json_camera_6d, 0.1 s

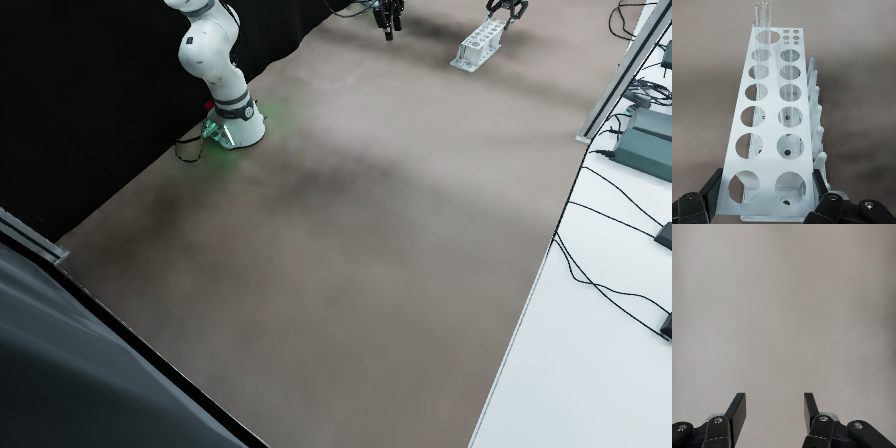R 172 -576 1083, 28 64 72, -52 73 -45, 52. L 623 -774 1406, -39 85 35, -75 -52 40, 72. Camera 859, -7 -56 -83
{"right": {"position": [0.172, -0.576, 1.083], "rotation": [0.806, 0.250, -0.536, -0.522, 0.726, -0.447], "gripper": 0.052}, "left": {"position": [0.623, -0.774, 1.406], "rotation": [-0.527, 0.107, -0.843, -0.753, -0.520, 0.404], "gripper": 0.072}}

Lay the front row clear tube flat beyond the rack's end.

{"right": {"position": [0.172, -0.576, 1.083], "rotation": [0.807, 0.249, -0.536, -0.522, 0.727, -0.447], "gripper": 0.052}, "left": {"position": [0.622, -0.777, 1.406], "rotation": [-0.532, 0.110, -0.840, -0.752, -0.517, 0.409], "gripper": 0.031}}
